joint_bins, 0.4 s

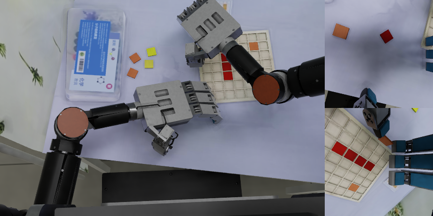R joints -28 92 133 63 -34 -58 -55, 516 -83 52, 4 -26 -97, -100 1 -4, 11, tips -99 -69 133, -90 -97 126, -59 -103 113, -34 -118 109. L joints -83 -111 -76 94 -49 -66 -102, 271 -3 33, -12 15 -98, 70 -69 -19, 142, tips -105 37 147, -155 202 129, -125 219 128, -94 234 127. Camera 85 36 907, 28 -1 -96, -4 -100 0

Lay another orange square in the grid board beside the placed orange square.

163 123 56 151 134 106 191 19 128 128 128 128 128 128 128 128 128 128 128 128 128 128 128 128 128 128 128 249 128 128 128 128 128 128 128 128 128 128 128 128
